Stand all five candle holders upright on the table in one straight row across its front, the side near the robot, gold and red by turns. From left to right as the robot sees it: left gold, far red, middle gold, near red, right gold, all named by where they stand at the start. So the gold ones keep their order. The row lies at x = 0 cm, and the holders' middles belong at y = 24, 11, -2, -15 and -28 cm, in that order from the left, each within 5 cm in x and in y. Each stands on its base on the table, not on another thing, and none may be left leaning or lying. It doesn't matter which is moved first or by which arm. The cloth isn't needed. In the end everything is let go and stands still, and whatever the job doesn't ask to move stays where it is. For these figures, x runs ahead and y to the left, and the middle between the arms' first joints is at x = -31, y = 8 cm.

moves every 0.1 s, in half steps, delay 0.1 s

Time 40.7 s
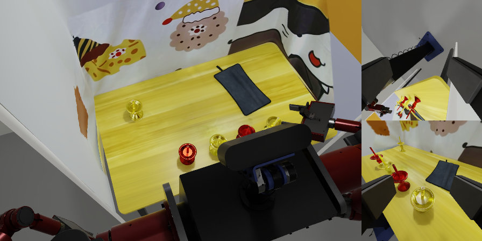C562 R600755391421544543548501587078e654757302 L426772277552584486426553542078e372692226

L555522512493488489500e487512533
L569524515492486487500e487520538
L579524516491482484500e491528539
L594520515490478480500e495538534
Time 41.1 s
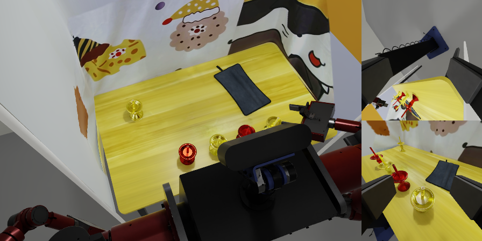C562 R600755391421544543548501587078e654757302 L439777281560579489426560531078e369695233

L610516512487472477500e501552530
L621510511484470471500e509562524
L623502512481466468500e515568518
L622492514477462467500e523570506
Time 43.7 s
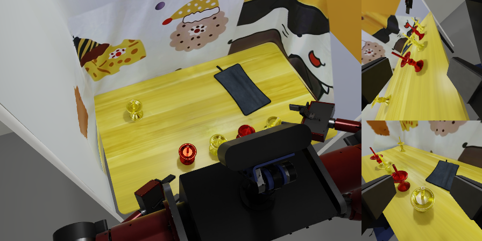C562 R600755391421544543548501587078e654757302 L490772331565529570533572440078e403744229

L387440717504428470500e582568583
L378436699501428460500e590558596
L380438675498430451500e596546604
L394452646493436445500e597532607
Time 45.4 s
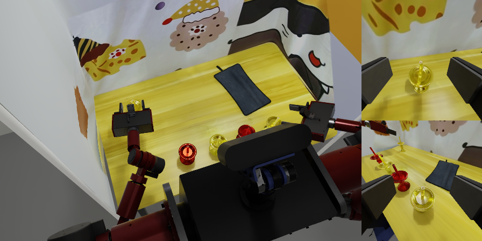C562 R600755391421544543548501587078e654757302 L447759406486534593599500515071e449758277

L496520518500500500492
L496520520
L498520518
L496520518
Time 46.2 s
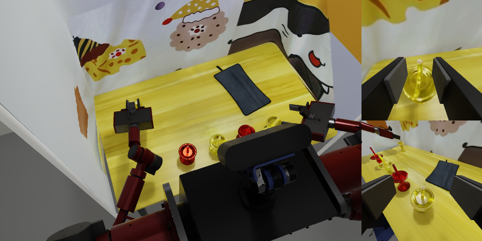C562 R600755391421544543548501587078e654757302 L446767414486534593599499515034e448757282

L497514514
L498512512
L498512512
L499510510
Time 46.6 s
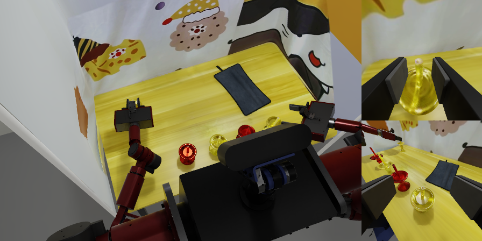C562 R600755391421544543548501587078e654757302 L446770417486534593599499515033e448756284

L498506506
L499502502500500500468
L500500500500500500468
L498500499500500500485
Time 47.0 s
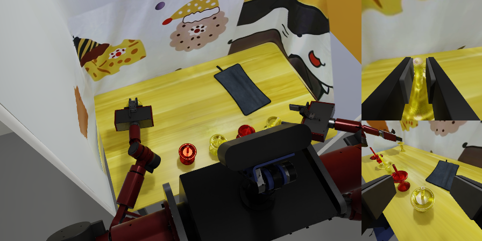C562 R600755391421544543548501587078e654757302 L446771418486534593599499515012e448755285

L498500499500500500494
L500500500499500502494
L500500500499500502494
L500488500
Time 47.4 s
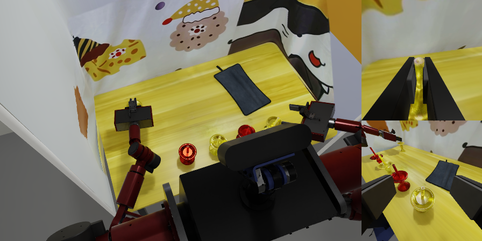C562 R600755391421544543548501587078e654757302 L446771418486534593599500515007e448755285

L500476500
L500472500
L500472500
L499476502
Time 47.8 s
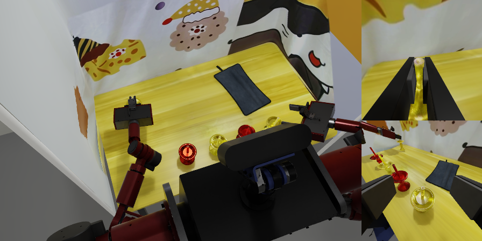C562 R600755391421544543548501587078e654757302 L446767418486534593599500515007e448755286

L499488502
hold
hold
hold
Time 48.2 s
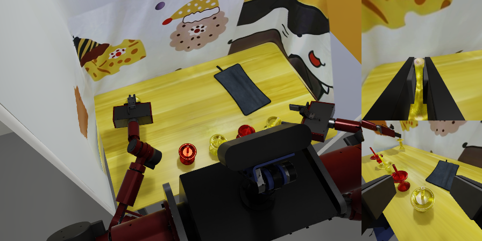C562 R600755391421544543548501587078e654757302 L446764418486534593599500515007e447755286

L501500492e496504492
L501500473500498506494e489510477
L504502444501498511494e479516455
L517504417502500513494e470522433
L536506394502500513494e465520416
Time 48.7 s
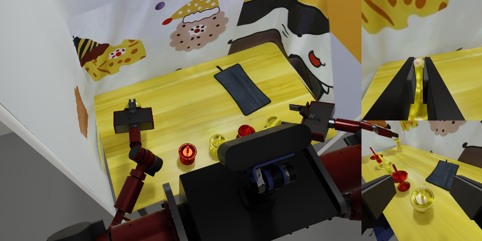C562 R600755391421544543548501587078e654757302 L447764410483532593599505516007e444757279

L555510373501504509494e464516406
L573512358499508502494e465510397
L578514349497508495494e467502398
L577510353498510489494e469494405
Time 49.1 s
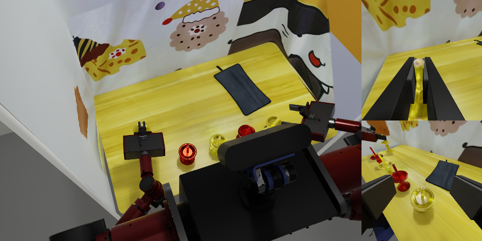C562 R600755391421544543548501587078e654757302 L460764382484530594599509514007e437760260

L566506368496508486494e472490419
L546504395494506487494e481490439
L527502437494504492494e489492463
L510502476e496496486
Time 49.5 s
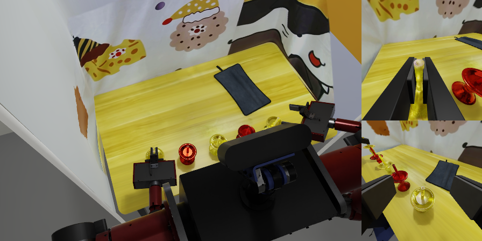C562 R600755391421544543548501587078e654757302 L472764357492534594600501508007e432759245

L502500494
L500500500
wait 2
L500512500500500500507
L500524500
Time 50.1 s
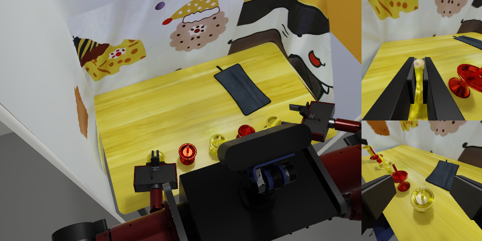C562 R600755391421544543548501587078e654757302 L473765355492534594600500508007e431758243

L498528499
L500522500
L500516500
L500510500
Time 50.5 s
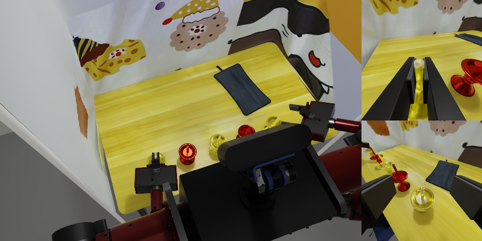C562 R600755391421544543548501587078e654757302 L473770355492534594600500508008e430758243

L500508500
L500504500503500499521
L499500502502500501521
L497500501499500502507
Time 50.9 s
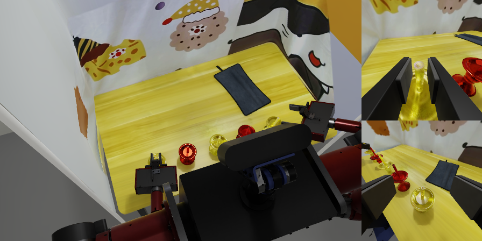C562 R600755391421544543548501587078e654757302 L473771355493534594600500508024e429758243

L500500500
hold
hold
L500490494500500500540
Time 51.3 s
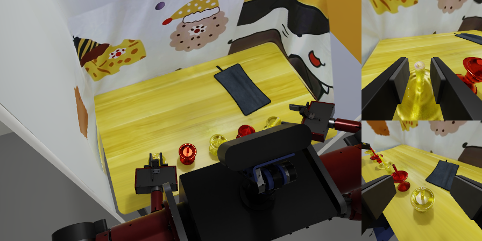C562 R600755391421544543548501587078e654757302 L472771355492534594600500508028e429758243

L501480490500500500540
L502476488500500500533
L503476486501500498513
L503476486
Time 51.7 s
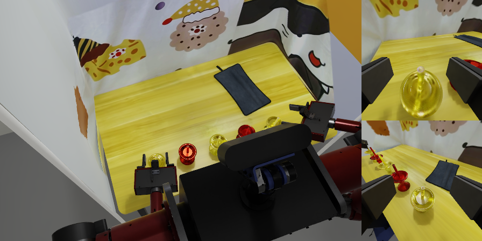C562 R600755391421544543548501587078e654757302 L473767353492533594600500508077e430758241

L500476487
L501486492
L503486491
L502478488
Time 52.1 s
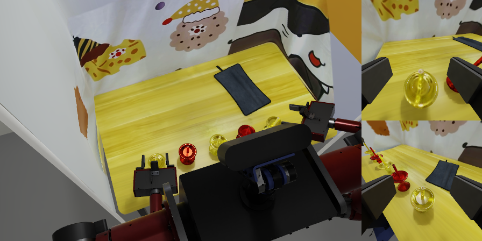C562 R600755391421544543548501587078e654757302 L473763351492533594600499508078e431757239

L502476488
L502476488e520496479
L503476486e523496476
L501478485
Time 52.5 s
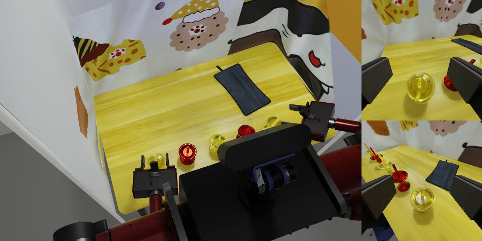C562 R600755391421544543548501587078e654757302 L473757348493533594600500508078e433757237

L501486492
L501496496
L502498501
L502500501
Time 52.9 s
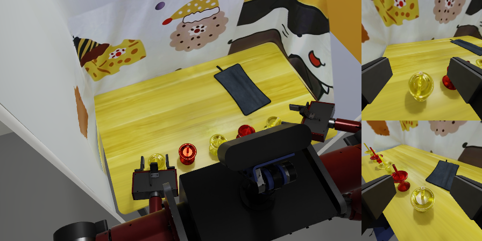C562 R600755391421544543548501587078e654757302 L473755347493533594600499508078e435757235

hold
hold
hold
hold
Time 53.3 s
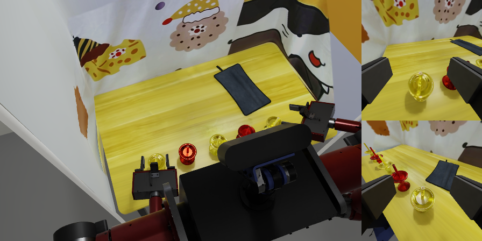C562 R600755391421544543548501587078e654757302 L473755347493533594600499508078e435757235

hold
hold
hold
hold
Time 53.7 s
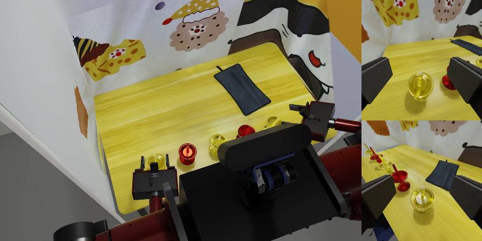C562 R600755391421544543548501587078e654757302 L473755347493533594600499508078e435757235

hold
hold
hold
hold
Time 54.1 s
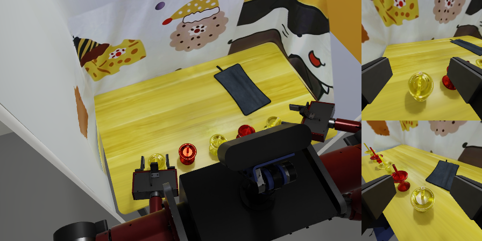C562 R600755391421544543548501587078e654757302 L473755347493533594600499508078e435757235

done
